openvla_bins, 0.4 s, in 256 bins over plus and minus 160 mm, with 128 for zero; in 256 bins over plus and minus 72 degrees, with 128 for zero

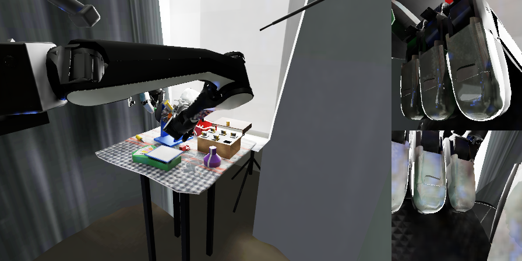R -63 -85 918, -72 -25 64, -58 73 -37, 30, tips 52 101 66, 58 49 73, 21 78 1, 33 77 -15, 45 76 -30. L -183 -88 1010, 48 76 -43, 70 -5 71, 13, tips 28 -99 67, 31 -62 74, 12 -85 1, 27 -83 -11, 43 -81 -24. Camera 416, 0 -93 -37

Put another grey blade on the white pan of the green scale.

169 137 116 95 165 111 60 128 127 128 128 128 128 128 128 128 128 128 128 128 128 128 128 128 128 128 128 128 0 128 128 128 128 128 128 128 128 128 128 128 128 128 128 128
